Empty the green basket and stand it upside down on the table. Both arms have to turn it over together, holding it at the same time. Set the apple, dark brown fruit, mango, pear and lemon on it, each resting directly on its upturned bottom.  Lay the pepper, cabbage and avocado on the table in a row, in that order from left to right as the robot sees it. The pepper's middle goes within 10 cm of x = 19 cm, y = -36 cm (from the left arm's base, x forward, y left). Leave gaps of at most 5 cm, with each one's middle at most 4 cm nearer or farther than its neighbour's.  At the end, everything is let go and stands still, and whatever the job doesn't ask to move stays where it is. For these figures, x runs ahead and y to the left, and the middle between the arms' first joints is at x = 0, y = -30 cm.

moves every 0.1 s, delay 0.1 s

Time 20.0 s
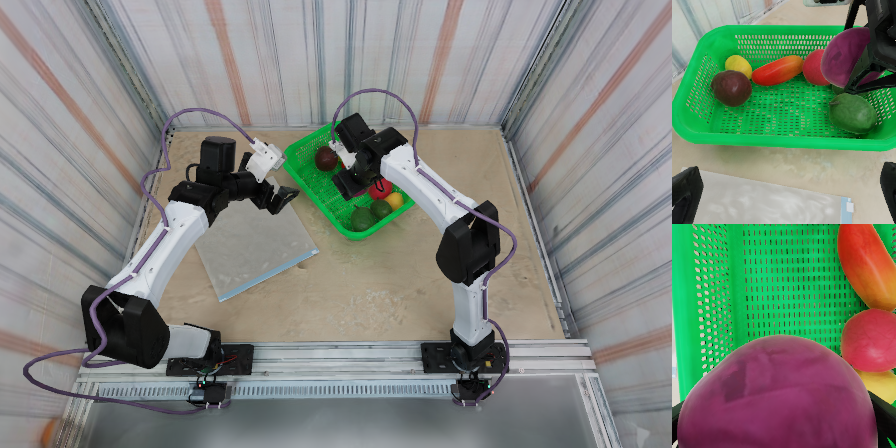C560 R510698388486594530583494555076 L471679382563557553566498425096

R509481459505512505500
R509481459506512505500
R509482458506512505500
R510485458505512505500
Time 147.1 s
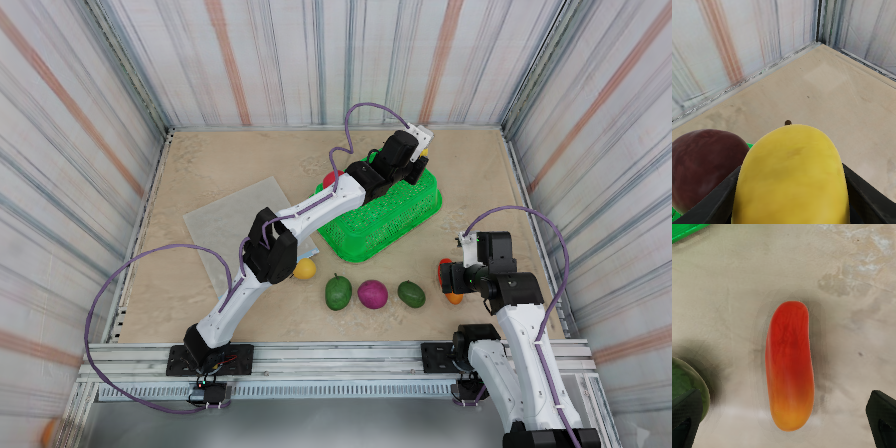C560 R571711338494588547599500512086 L554691411555546570578500438046

L502529496497501504500
L502527496498501503500
L501527496498501503500
L501528496498501504500
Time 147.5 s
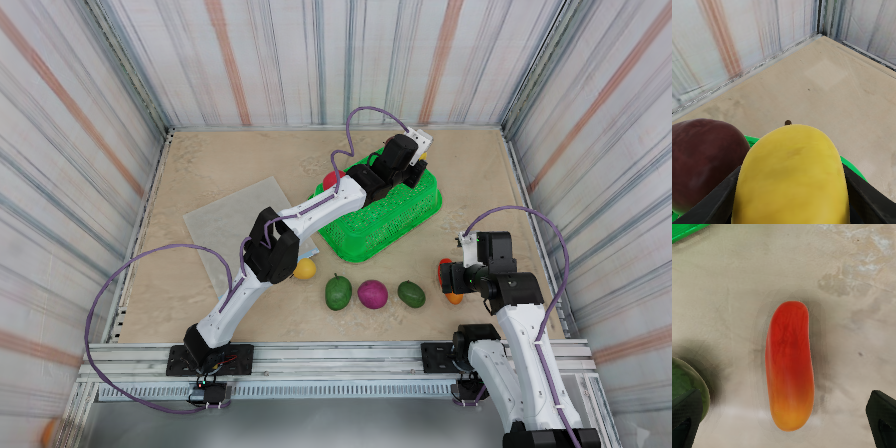C560 R571711338494588547599500512086 L553695411555547569578501438046

L501525496498501504500
L502520496498501503500
L501519496498501503500
L501519496498501502500
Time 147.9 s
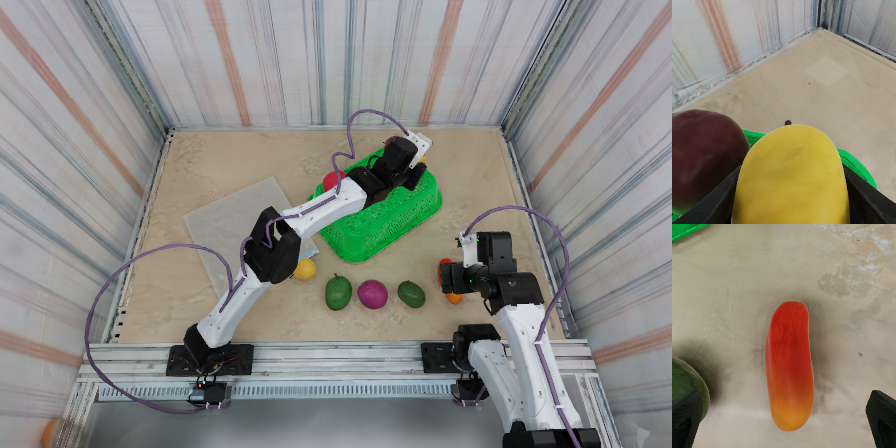C560 R571711338494588547599500512086 L554697411554548569578502437046

L501518496498501502500
L501518496498501502500
L501517496498501503500
L501515496498501502500
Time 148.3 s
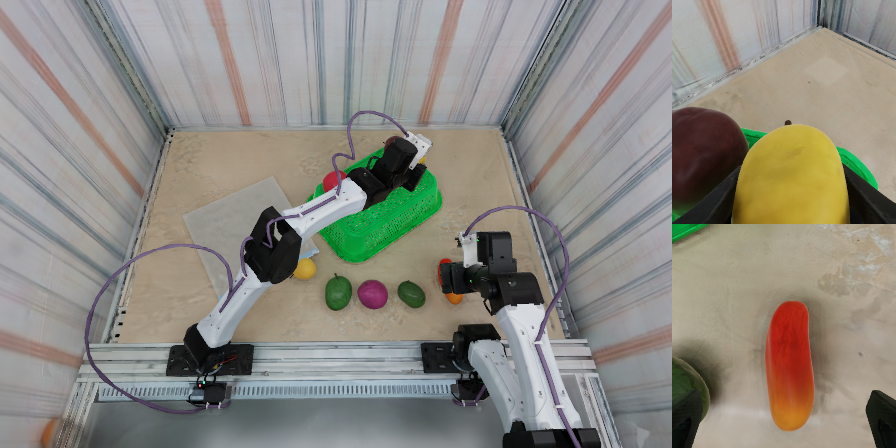C560 R571711338494588547599500512086 L553699411554548569578502437046

L501510497
L501506497
L502501498
L502499498
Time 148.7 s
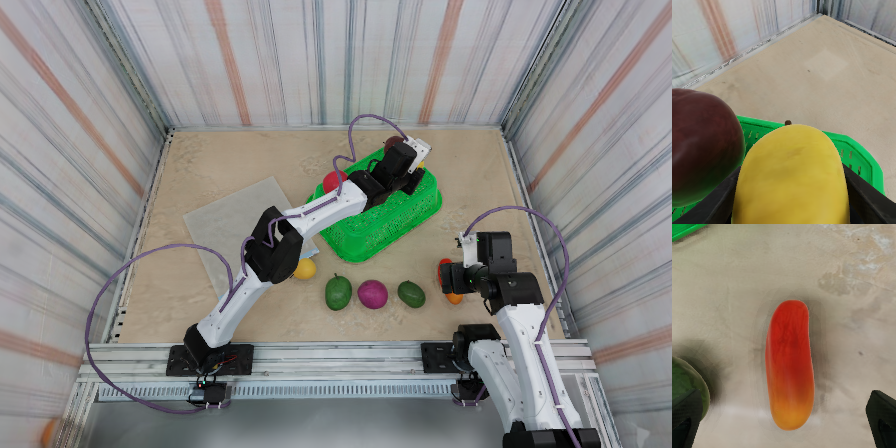C560 R571711338494588546599500512086 L553702410554550568578502437046

L502498499
hold
hold
hold
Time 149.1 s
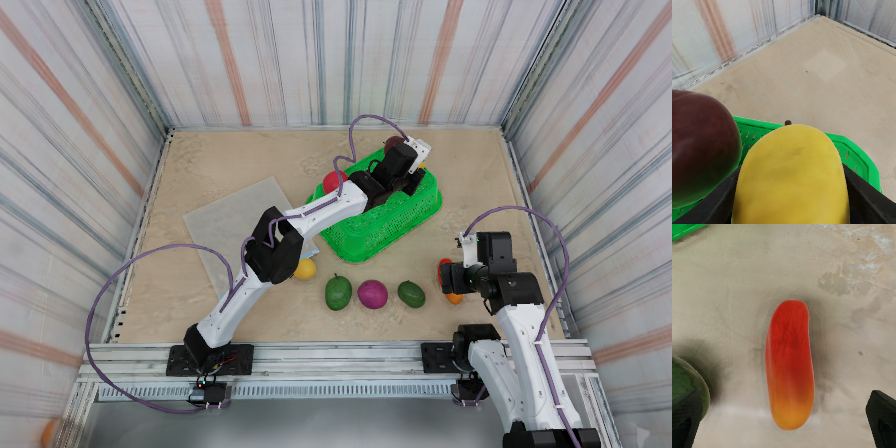C560 R571711338494588546599500512086 L554701410554550568577502437046

hold
R500515502 L500503498
R500530504499499500500 L501507496
R500527506 L501508496
R500525514504499500495 L500509495
R500525521507500500500 L500506495
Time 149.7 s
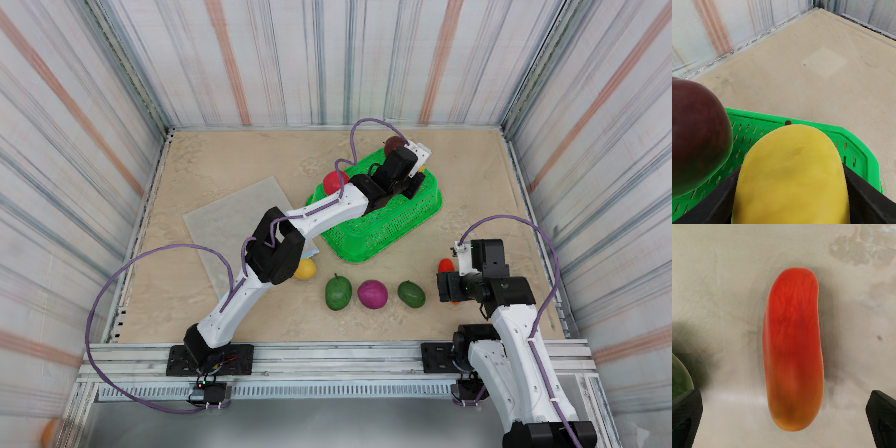C560 R572721335495591541599500513085 L554705409554551567577502436046

R500533521506500500500 L499505497
R500534522505500500500 L499500499
R499523524507500500500 L500494502502498498500
R499513525508500500500 L499494502502498498500
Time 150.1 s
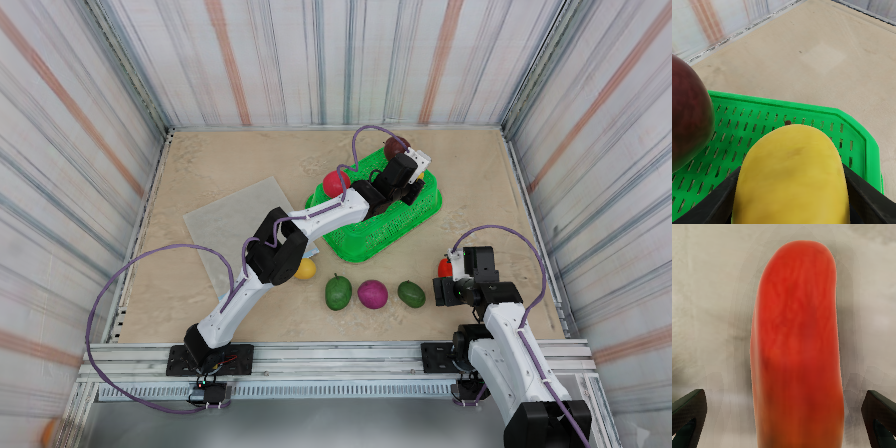C560 R572735337495592538599500513082 L555709407554552566576502435046

R499502523509500501500 L498497502
R500497520508501501500 L498498501
R500496515507500500500 L498499501
R502497511505500500500 L498500500
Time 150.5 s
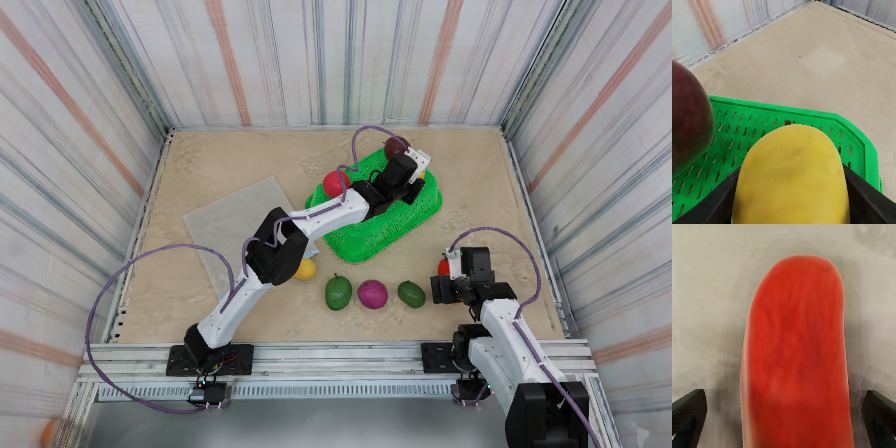C560 R571736340494590543599500513082 L555709407555551566576502435046

R502499509503500500495 L498500501501499499522
R501498508503501500495 L498500500500499499522
R500498508503501500492 L498498500500499500514
R500498507503501501492 L498497501
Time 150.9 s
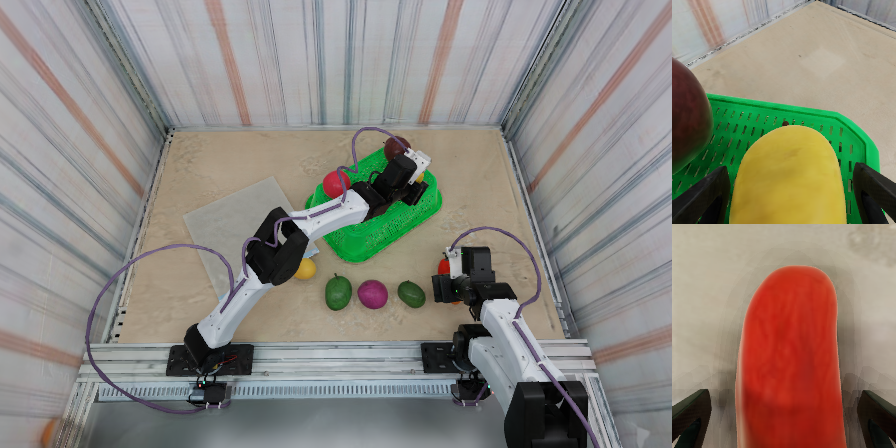C560 R572736341495590544599499513074 L555709407555550567576502435067

R500498507503501501492 L497497501
R500499505502500501492 L498497501
R500499504501501500492 L498497500
R500500502500501500492 L498497500
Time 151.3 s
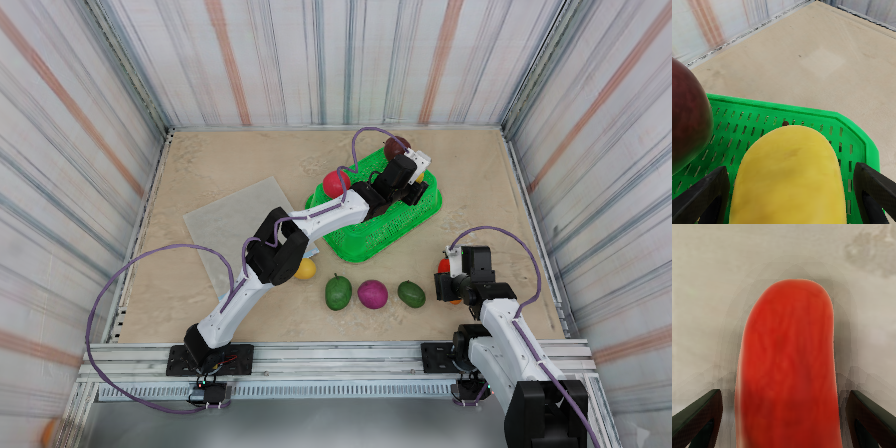C560 R572736342495589545599499513062 L555709407555550567576502435067

R500500501500500500492 L498497500
R500499501500500501492 L498497500
R500499500500500501492 L498497500
R500499500500500500492 L498497500
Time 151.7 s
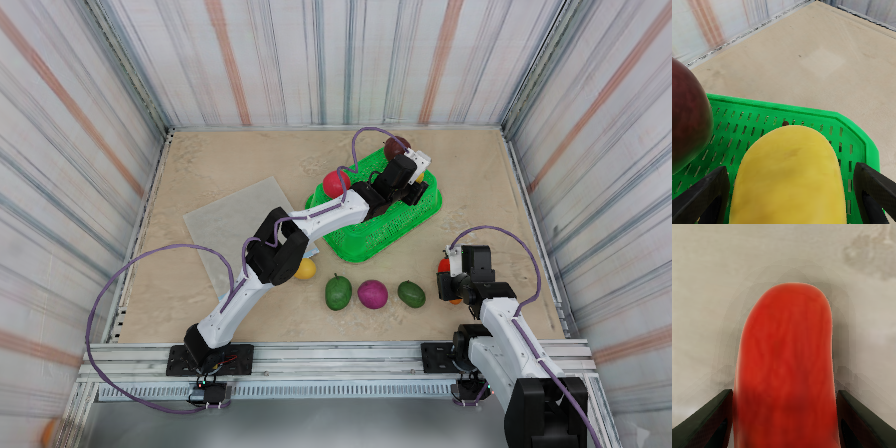C560 R572736343495589545599499513050 L555709407555550567576502435067

R499499500500500500492 L498497500
R499499500500500500492 L498497501
R500499500500500500492 L499496501
R500499500500500500492 L499496501
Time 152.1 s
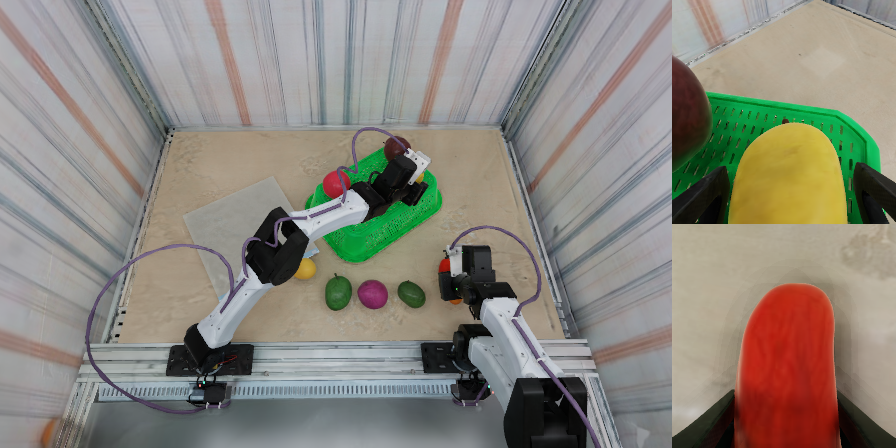C560 R572736343495589545599499513045 L555710407555551566576502435067

R500499500500500500495 L499496501
R499499500500500500495 L499496501
R499477495500500500506 L492475495
R499454490 L486454489
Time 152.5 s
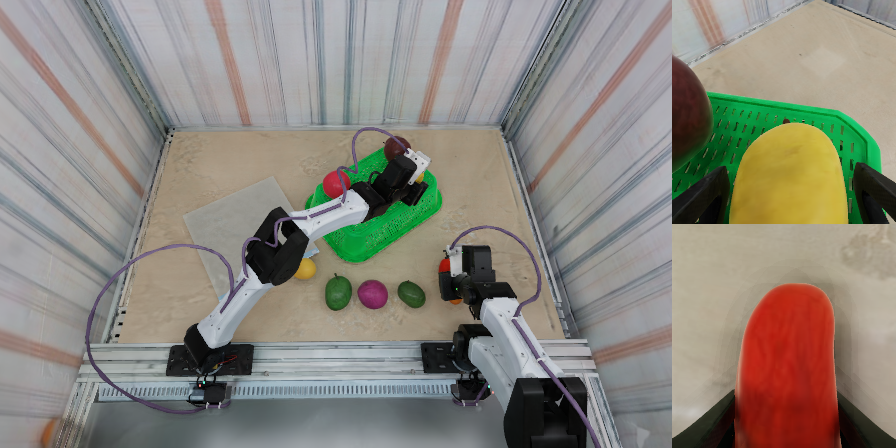C560 R572736342495589545599499512045 L554710407554551566576502436067

R499435489500499500500 L481433484498500501500
R499429488499498500500 L480416482497500501500
R499444483494497500500 L475431478496500502500
R499458480491496500500 L469454474494501503500
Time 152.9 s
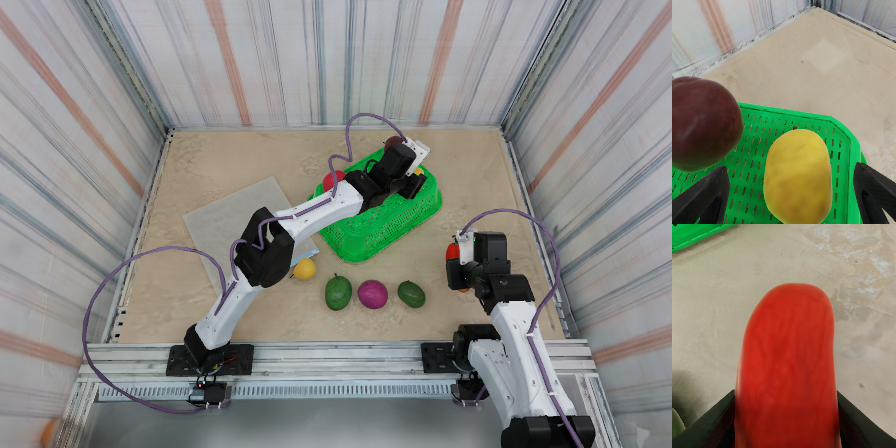C560 R572711344495585553599498512045 L549690403554552566577502436067

R498464481490495500500 L462480469491501506500
R499478484491496500500 L472498476492501506500
R495477491493496500500 L472507477492501505506
R492474496494495500500 L470509475492502504506
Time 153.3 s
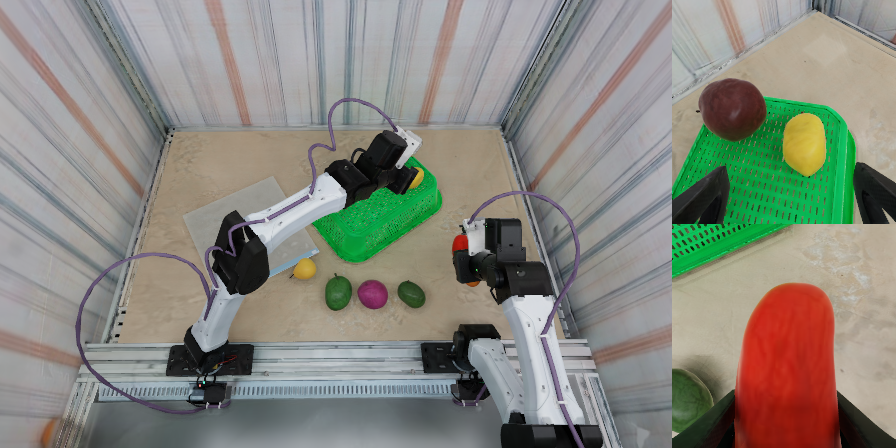C560 R572701341494587549599498515045 L540684396551558564577503436070

R490464502496494501500 L464507470491502504500
R492472502497495501500 L475494478495502501500
R486484508497496501500 L475488479496502499500
R478493515496494500500 L472493477495502500500
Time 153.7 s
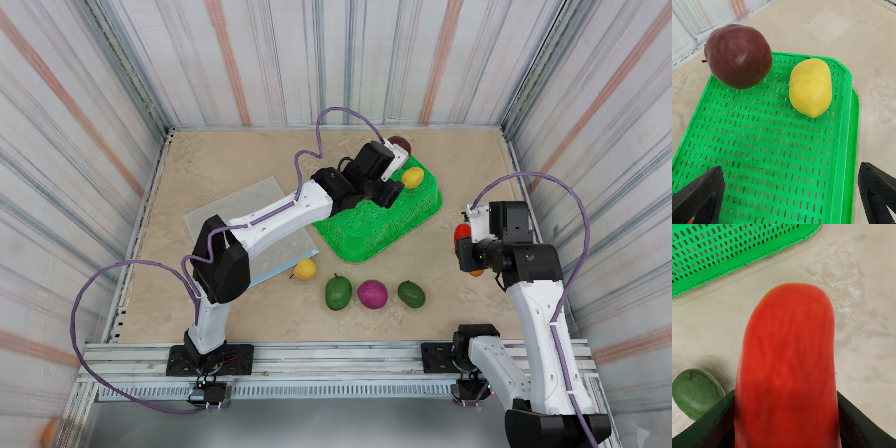C560 R570691344493587548598498518045 L530685388547564561577504436072

R472493526497494500500 L465501471493502502500
R482493522 L474500479494502501500
R485492528502501500500 L473498480494502501507
R483491533504501500500 L470501478493502501507
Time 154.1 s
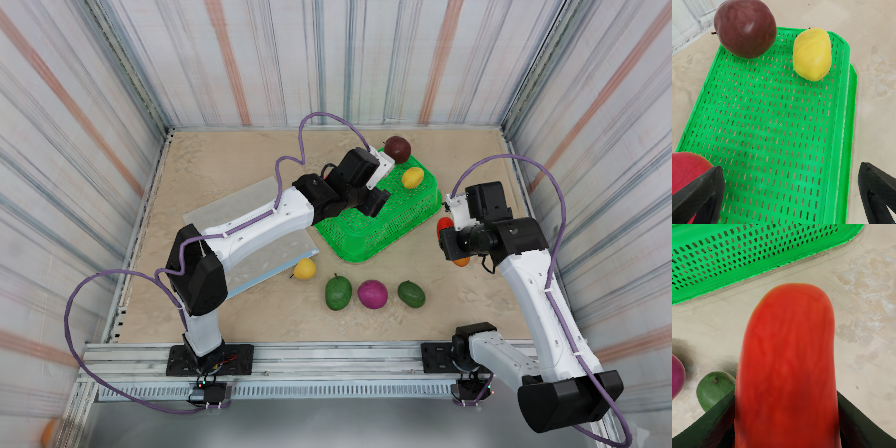C560 R562692350488591540597501526045 L522685381546567558576504435075

R477488541505499500500 L463505472491502503500
R482490534505499499500 L471502478493502502500
R483492534505500499500 L472500478493502501500
R481490535506499499500 L470503476492502502500
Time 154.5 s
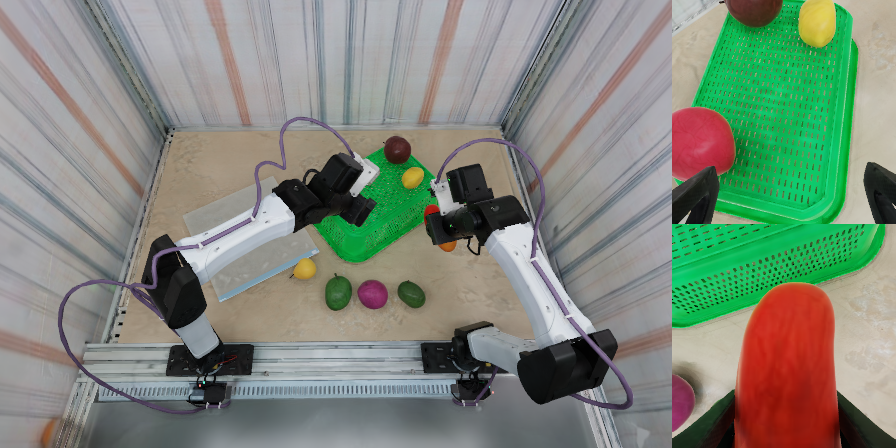C560 R556692359487591538596502529045 L513684374545570555576503435078

R475488542506498500500 L463507470491502504500
R481491534505499500500 L472505477493502503500
R481492533505499500500 L471504476493502502507
R480492535505499500500 L469507475492502503507
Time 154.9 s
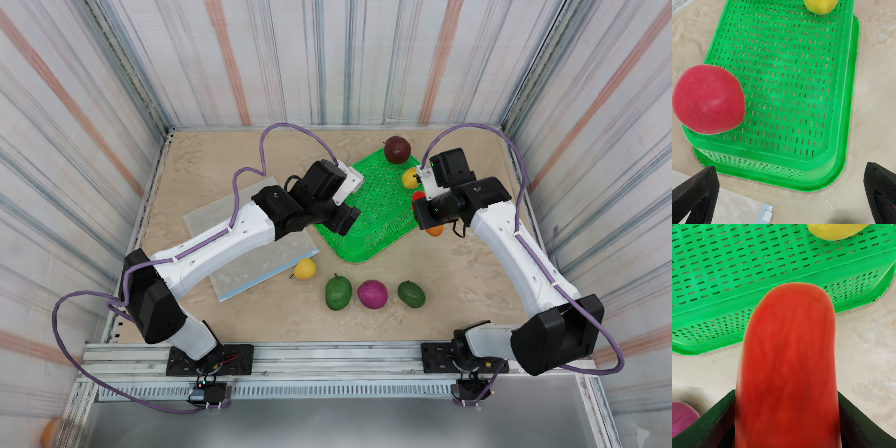C560 R549692368485591539595502532045 L503684367543574553576503435081

R474491542505498500500 L462510470490502504500
R480494533504499499500 L472507476492503503500
R480494532504498499500 L473511475492503503500
R478493533504498499500 L472518474491504504500
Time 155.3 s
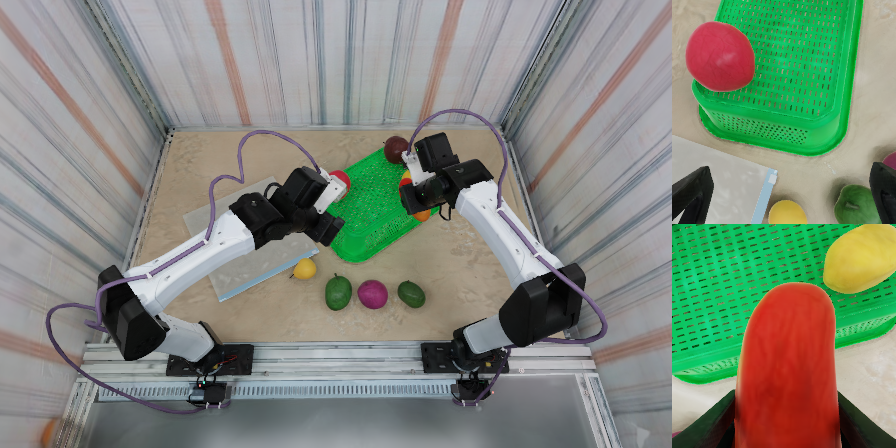C560 R542691378484591539594501535045 L494684361541577550576502435085

R473493541503497499500 L466525470490503506500
R480496531503498499500 L474518477491503505500
R481500530502498499500 L480524480492504504500
R479502530502497499500 L483534482492504504500
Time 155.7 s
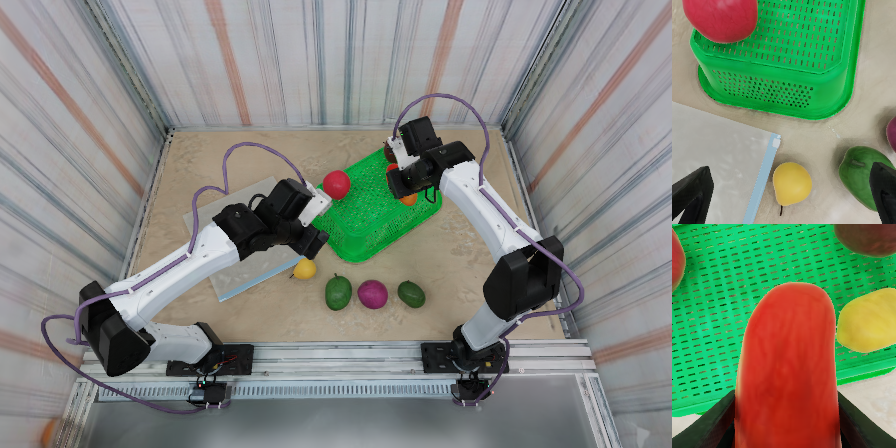C560 R536691388483590540593501537045 L486689354537581545576502435085

R474502535502496499500 L482542482491503504500
R479505526501496499500 L489529487494503501500
R487511516501496499500 L496520494496503499500
R492514509502496499500 L499516497498503497500
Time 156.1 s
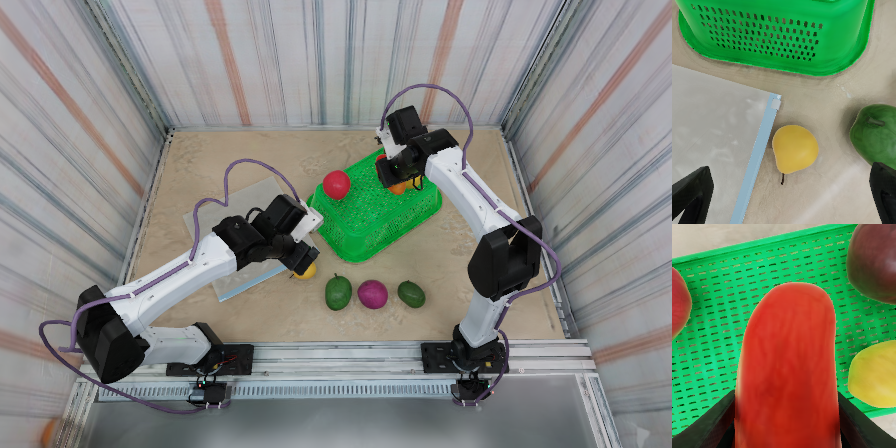C560 R530693396482590539592501539045 L479702349531587538575502434085

R493516509503496499500 L499517497498503497500
R493521507501496499500 L499516496498503498500
R494521505500496499500 L501511497498503497500
R493519505500497499500 L503508498498503497500
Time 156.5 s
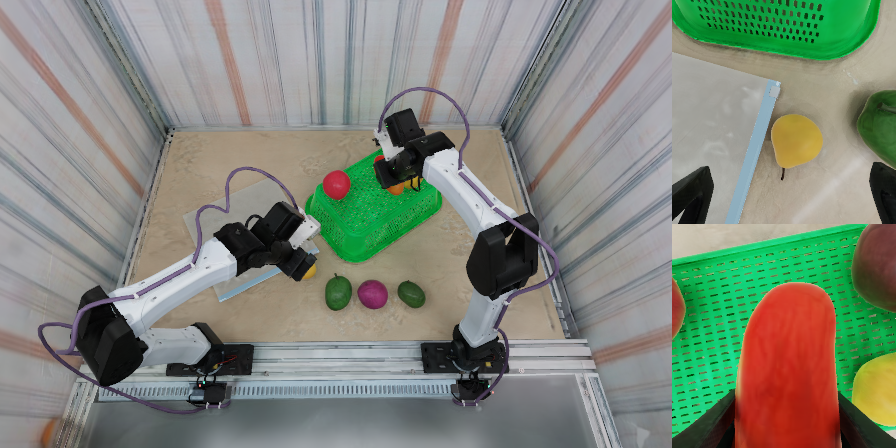C560 R530695397481589541592501540045 L477707348530588536575502434085

R494518505500497499500 L502507498498503497500
R494518504500497499500 L502508498498503497500
R494518504500497499500 L501509498498502498500
R495519503500496499500 L501509498498502498500
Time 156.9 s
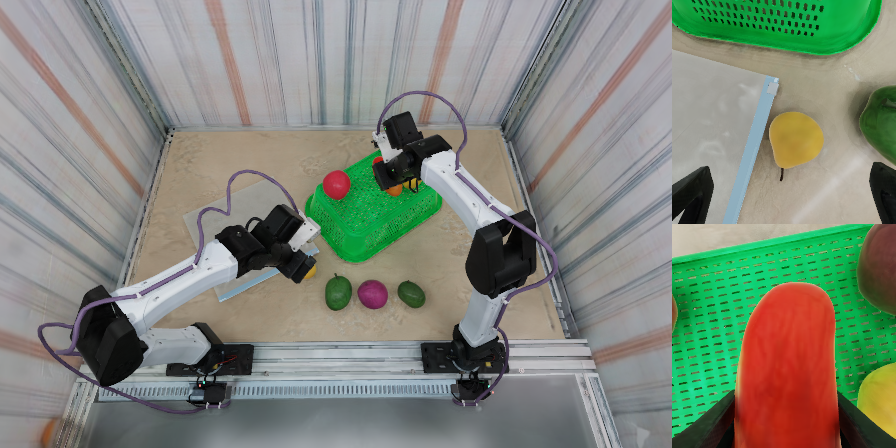C560 R529698398481589541591500541045 L477710347530589536575501434085

R495516503500497499500 L501506498498502497500
R495513502500497499500 L502504499499502497500
R495510502500497499500 L502502499499502497500
R495510501499497499500 L503500499499502497500
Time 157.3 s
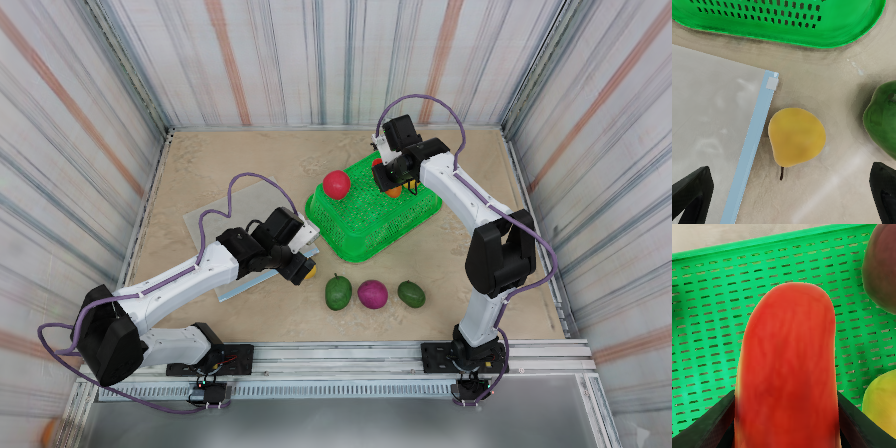C560 R529700399481589542591500541045 L477712347530589535575501434085

R496510501499497499500 L503500499499502497500
R496510500499497499500 L502500499499502497500
R496509500 L502500499499502498500
R497506499 L502500499
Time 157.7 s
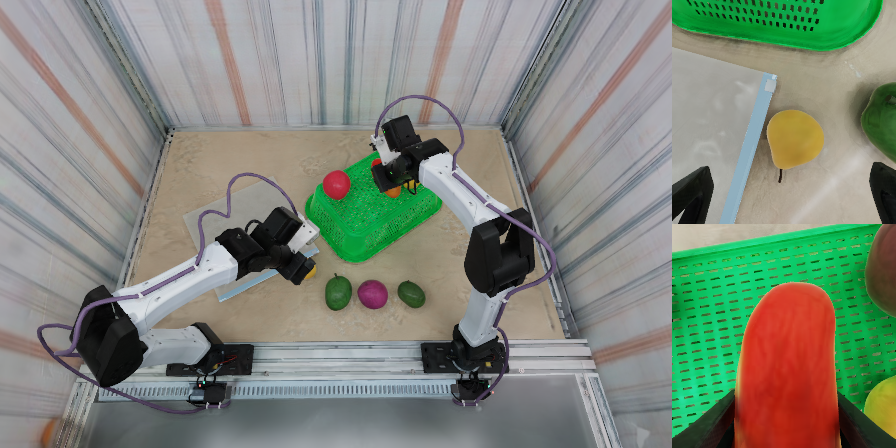C560 R529702399481589541590499543045 L477712347532588535574500433085

R497502500 L502500499
hold
hold
hold
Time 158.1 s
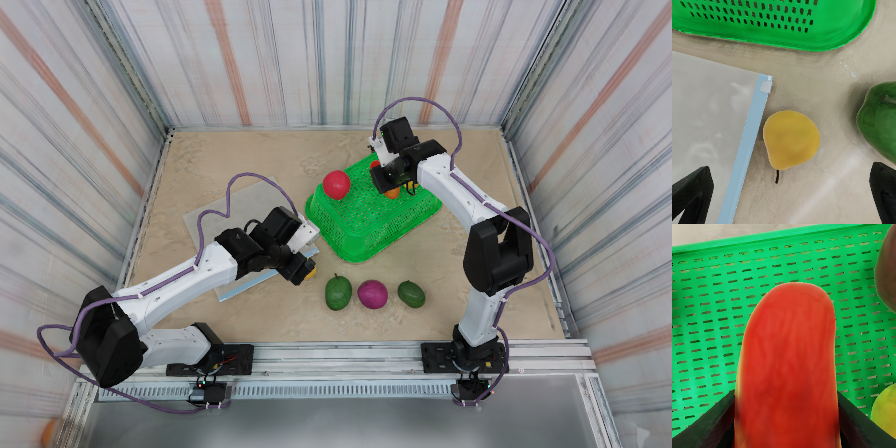C560 R528702399481589541590499544045 L477711347533588534574499432085

hold
R500504500 L501515502
R500508500 L503530503
R500508500 L502531503
R500510500 L505535506
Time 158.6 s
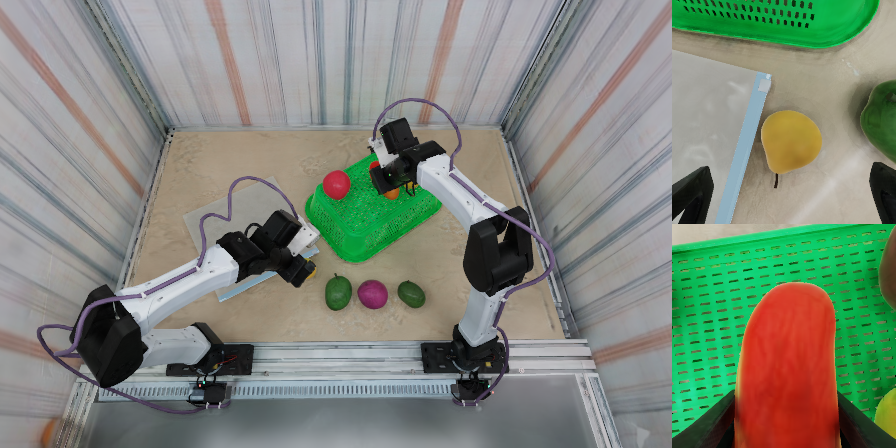C560 R528704399481590540590500544045 L477718346532589533574499432085

R500510501 L509536510
R500510501 L510542511
R500509501 L510544510
R499507501 L510532510
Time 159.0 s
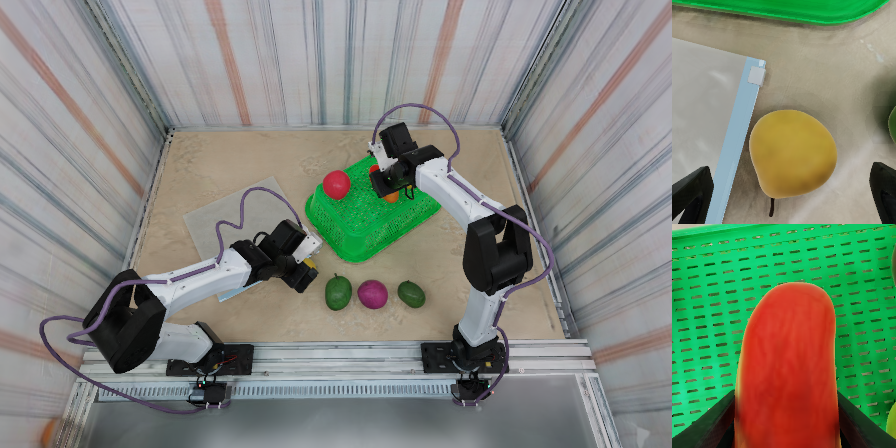C560 R528707399481590540590500544045 L478730347531590532574499432085

R500507501 L509522510502500498500
R500506501 L508511509502500498500
R500505501 L505508506
R500503501 L502508502
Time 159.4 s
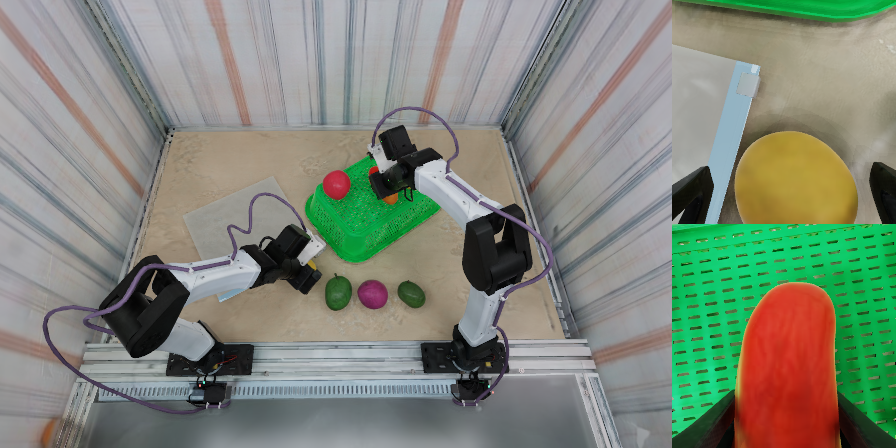C560 R528709399481589540590500544045 L481734350533588534573499432085

R500503500 L500508500
R501503499500501500522 L499509498498500501495
R501503499500501499522 L498509498498500502495
R501502499500501499513 L498510497498500502492
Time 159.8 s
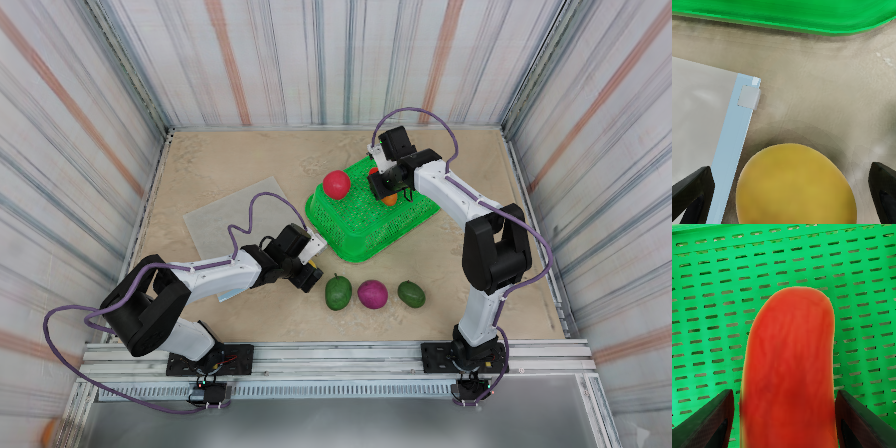C560 R528710399480589541590500544065 L481734350534587535573498432081

L498508498498500502492
R502501500 L498504499499500501492
R503501500 L499501500500500500492
R502501500 L500500500500500500492
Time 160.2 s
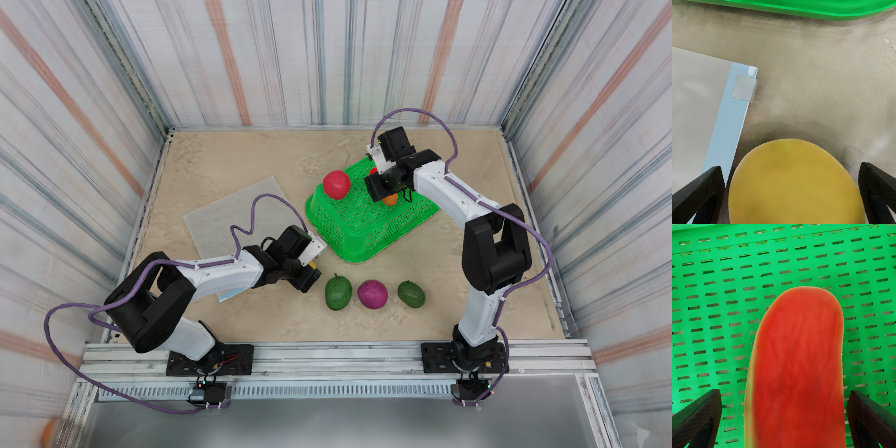C560 R527710399480589541590500544066 L481736350533588534573499432070

R502500500 L500500500500500500492
L500500500500500500492
L500500500500500500492
L500500500500500500492
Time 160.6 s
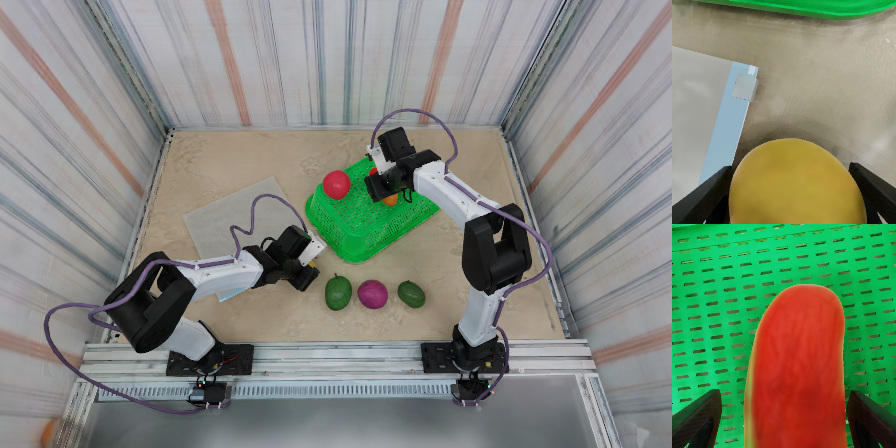C560 R527710399480589540590500544066 L481736350533588534573499432058

L500500500500500500492
L500500500500500500492
L500500500500500500492
L500500500500500500492
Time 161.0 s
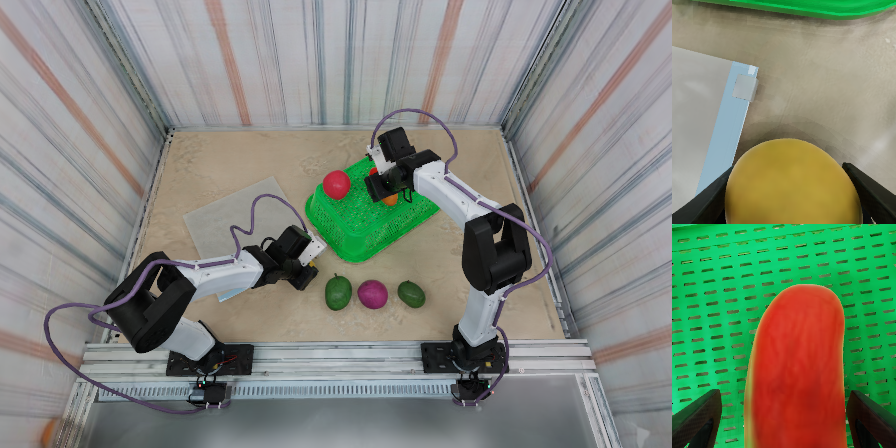C560 R527710399480589541590500544066 L481736350533588534573499432053

L500500500500500500495
L500500500500500500506
R502480496 L497479496
R504459491 L493458493
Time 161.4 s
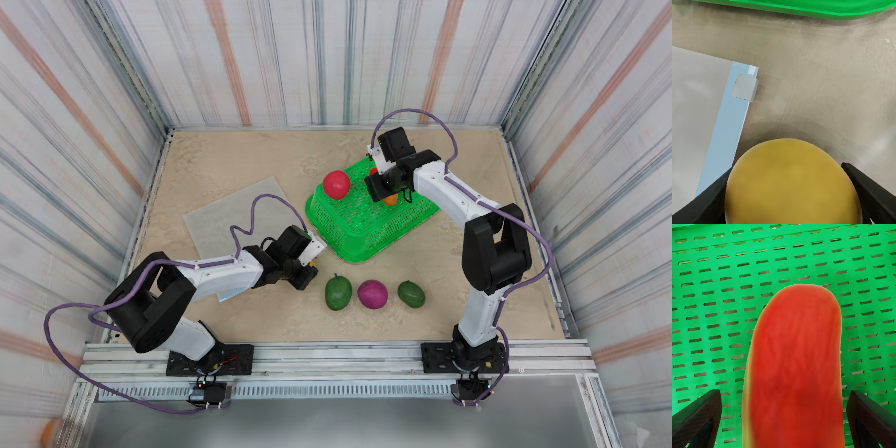C560 R528710399481589540590499544066 L481736350533588533573499432053

R510449478 L492437492
R516443466 L496422496
R521455453 L496429496
R523467450 L493444492497500503500
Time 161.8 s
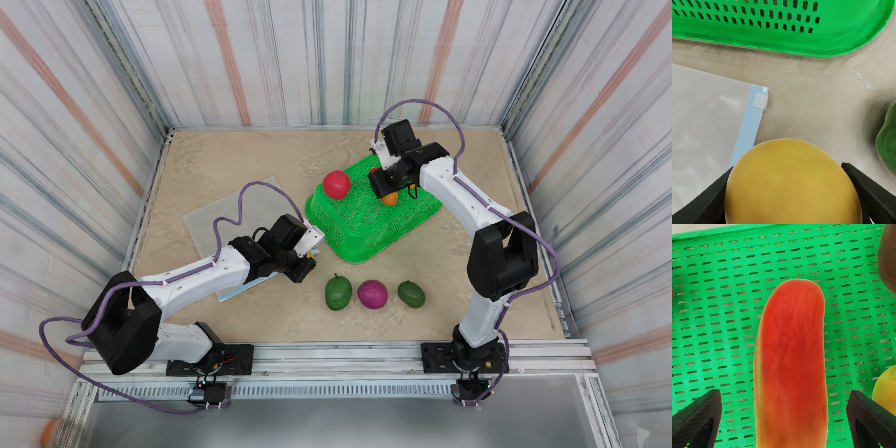C560 R530699395481589541590499544066 L481719350536586537573498432053

R523484450 L490456489495500505500
R522492452497500499500 L498461497496501504500
R521491452 L508461506497501503500
R520489455 L514467511498501502500
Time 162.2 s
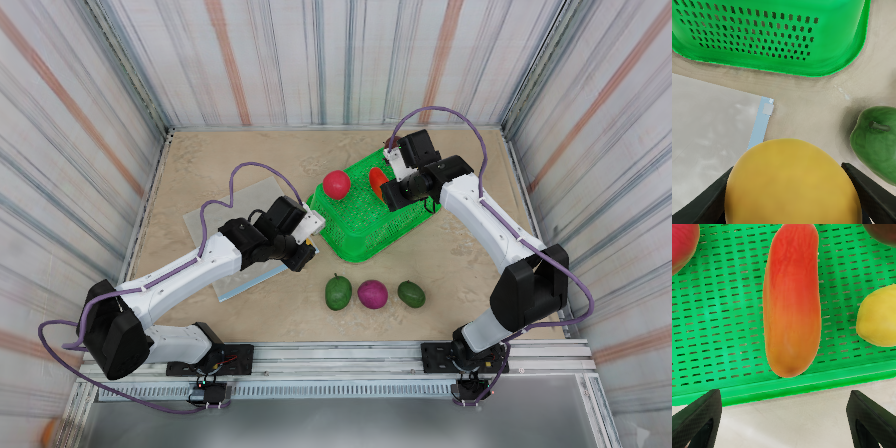C560 R536694379481589541590499544066 L482703352535587536573499432053

R520486455 L521481516497501503500
R520487455 L524492518497501503500
R520490455 L528495520498501502500
R521491454 L530495523
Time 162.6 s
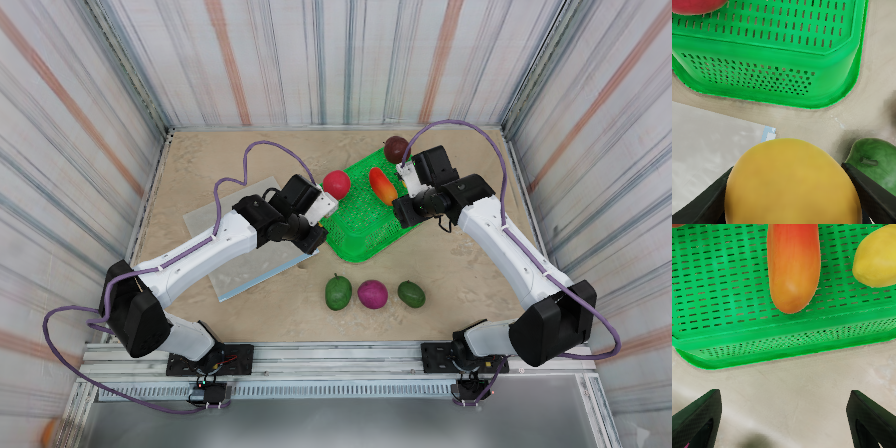C560 R542690367481589542590499543066 L490700359533588534573499432053

R521492453 L533492524
R521493453 L534491524500501500500
R515496466 L535492523
R509499478 L534493521
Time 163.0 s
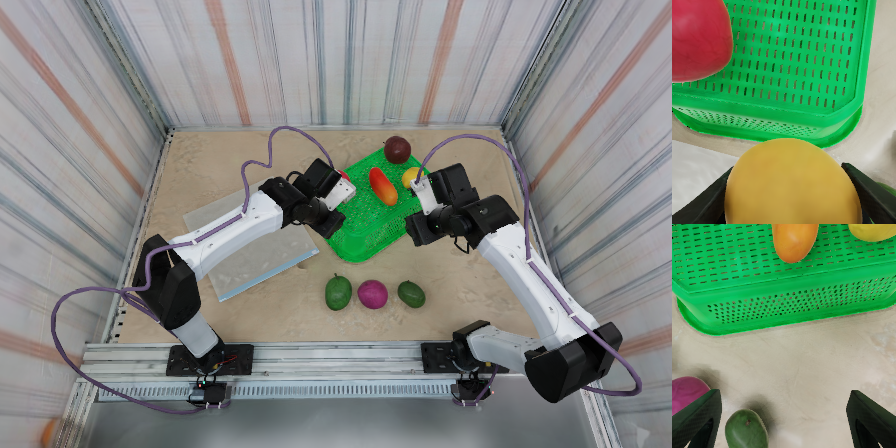C560 R547687356480588543590499543066 L500700369533588534573499432053

R505502487497499499500 L531494518
R504503490 L523495511499501501500
R503502491 L518498507
R503501492 L515500504
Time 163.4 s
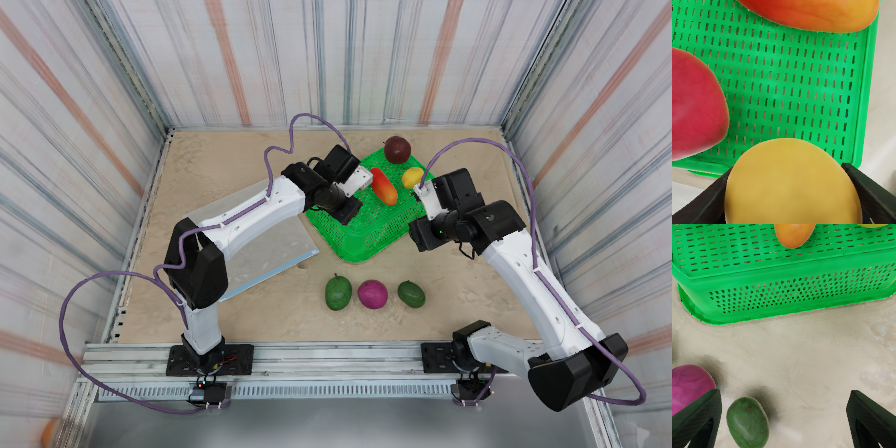C560 R547688355481589542590499543066 L508700376534588534572499431053

R502500493 L515501504
R501499495 L514501502499501501500
R501498497 L512500500
L512498500
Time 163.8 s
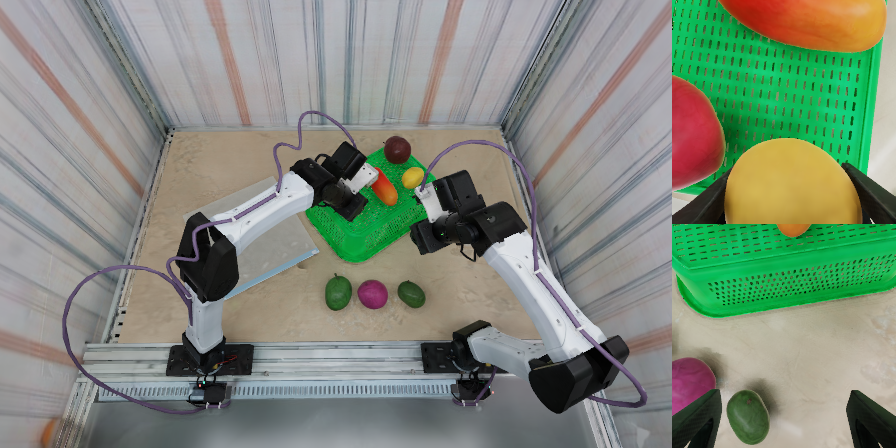C560 R548688353481589541590499543066 L511702379533588534572499431053

L512497500
L512498500
L511499500
L509499498
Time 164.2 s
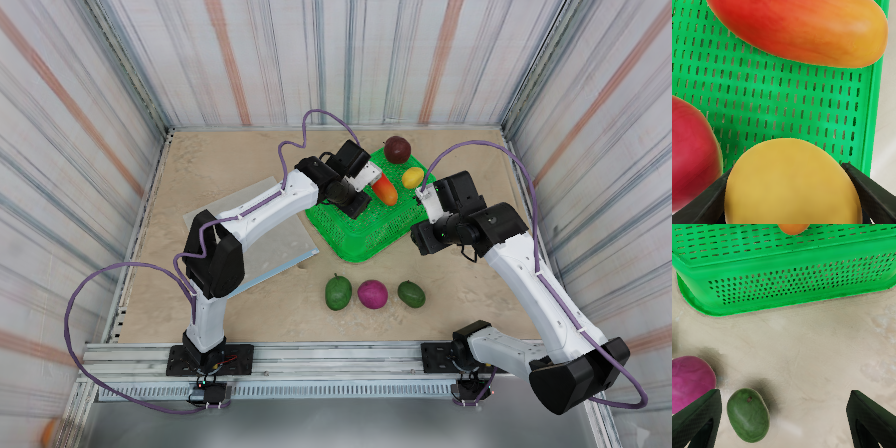C560 R548688352481589541590499544066 L514703381534588534572499431053

L508498496
L506496494
L506495494
L506496494
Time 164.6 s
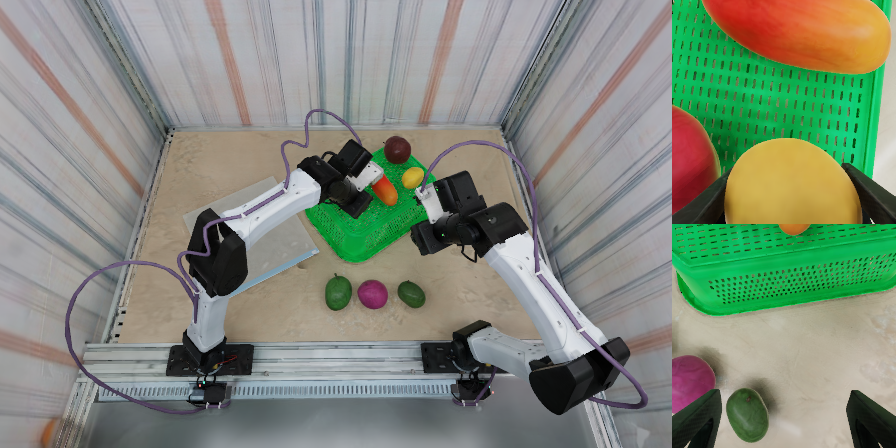C560 R548688352481589541590499544066 L514703382534588534572499431053

L505496494
L504497495
L501499497
hold
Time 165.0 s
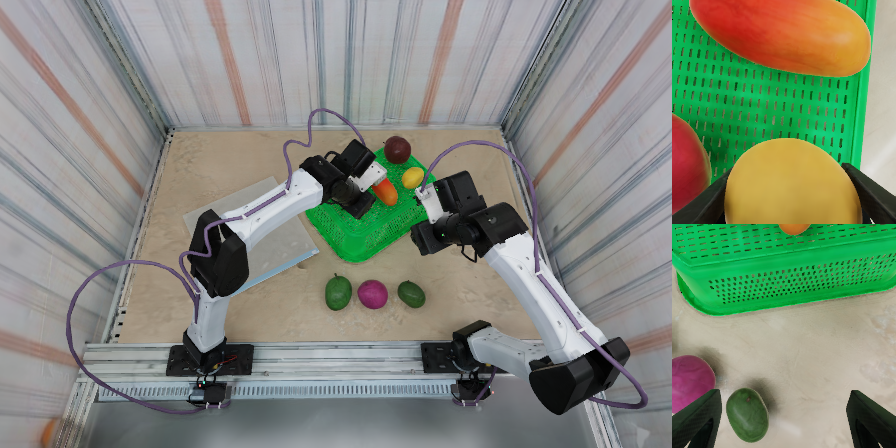C560 R548688352481589541590499544066 L516702380534588533571499430053

L498502500
hold
hold
hold
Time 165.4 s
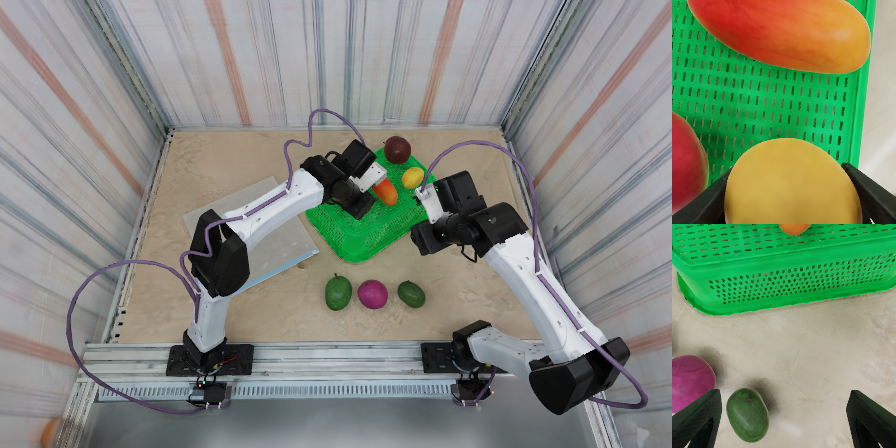C560 R548688352481589541590499544066 L516702380534588532572498430053

L500509501
L500518501
L500522501
L501523501
L503514503
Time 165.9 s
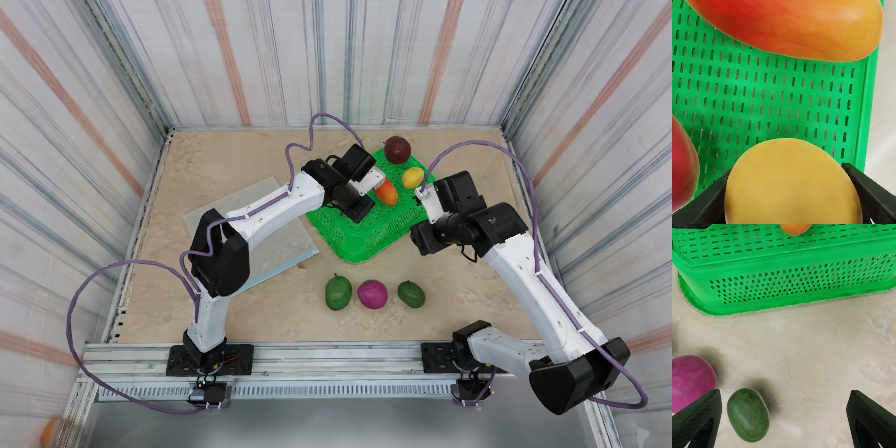C560 R548688352481589541590499544066 L515707379532590531572498430053

L504510504502501498500
L504507504502501498518
L502507503501501498518
L502507502501501499511
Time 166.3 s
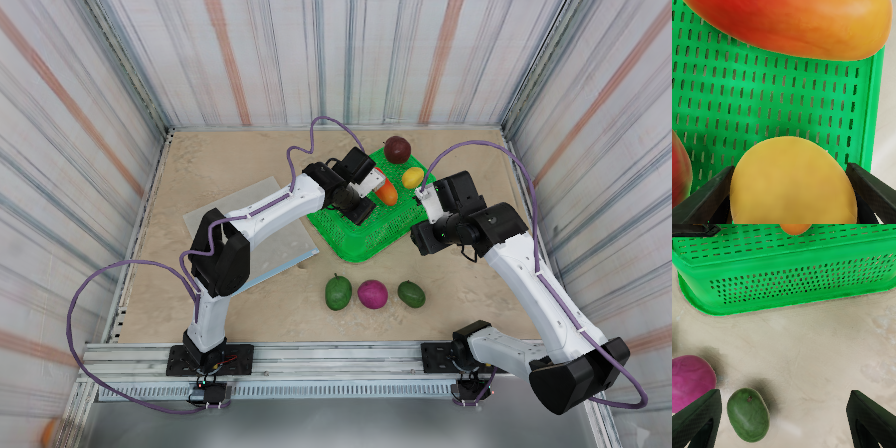C560 R548688352481589541590499544066 L515708380533589532572498430064

L501507502
L500507502
L500507502
L496485498
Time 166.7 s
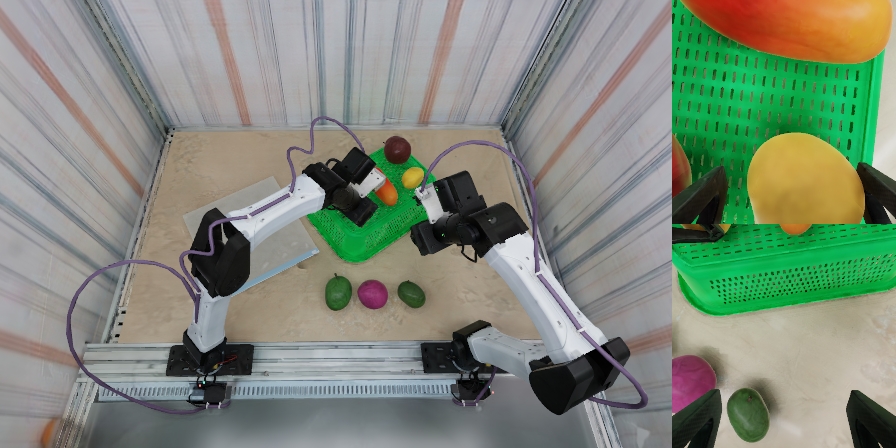C560 R548688352481589541590499544066 L516708380533589532572498430069

L493461494
L481448482
L470441472
L460449462
